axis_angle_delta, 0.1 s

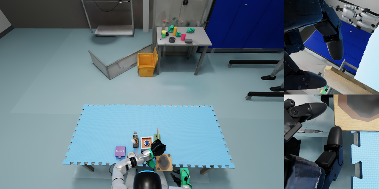R 157 -185 36, 50 77 -40, 60 -64 -49, 28, tips -3 64 134, -3 100 132, -43 38 56. L 337 -86 131, 87 -4 -49, 6 100 2, 33, tips 10 -66 133, 8 -103 134, -38 -38 67. Camera -45 6 1182, 64 2 -77, -1 -100 -3

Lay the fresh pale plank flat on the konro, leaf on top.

right position: -0.9 0.0 -1.4; rotation: 0.64 0.45 -0.62 21.4; gripper: 3.5; thumb: 0.0 0.1 0.0; index: 0.0 0.0 0.0
left position: 0.1 0.0 0.2; rotation: -0.84 -0.20 0.50 0.4; gripper: 3.1; thumb: 0.0 -0.1 0.0; index: 0.0 0.0 0.0
